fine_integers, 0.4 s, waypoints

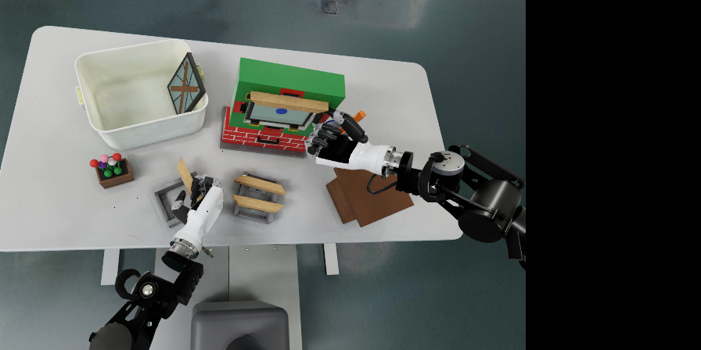R 516 -48 233, 92 35 15, 4 31 -95, 0, tips -61 130 171, -70 155 189, -67 123 143, -86 121 132, -107 126 124. L 386 191 46, 61 37 -70, 50 -87 -3, 33, tips 31 112 191, 33 180 200, 40 128 150, 61 130 141, 82 136 135. Camera 195 170 748, 31 -19 -93, 0 -98 20
51641,-4777,23291,-10768,9924,-7633,0,-6091,13031,17141,-7035,15528,18942,-6651,12289,14313,-8639,12119,13244,-10722,12577,12387,38577,19065,4563,-26157,-6767,-10900,3273,3092,11159,19075,3297,18000,20013,3978,12835,14981,6053,13015,14079,8150,13556,13464

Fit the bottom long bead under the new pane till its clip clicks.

51637,-4778,23298,-10771,9925,-7643,0,-6090,13037,17137,-7036,15530,18943,-6651,12289,14313,-8639,12119,13244,-10722,12577,12387,38601,19026,4579,-26236,-6830,-10911,0,3113,11590,19042,3343,17238,19974,3978,12835,14981,6053,13015,14079,8150,13555,13464
